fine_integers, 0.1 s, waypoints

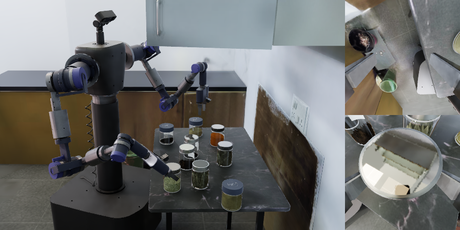R 500 -375 82, 45 53 -72, 77 -64 0, 90. L 414 466 96, 1 -1 -100, -3 -100 1, 90. Camera 989 -1673 873, -33 88 -34, 94 35 0
50048,-37514,8186,-24004,-11231,-9744,8973,41379,46586,9608,31321,-413,118,8998

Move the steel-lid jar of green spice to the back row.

50192,-37198,8069,-23998,-11237,-9760,7837,41145,46661,9407,31323,-414,105,8998
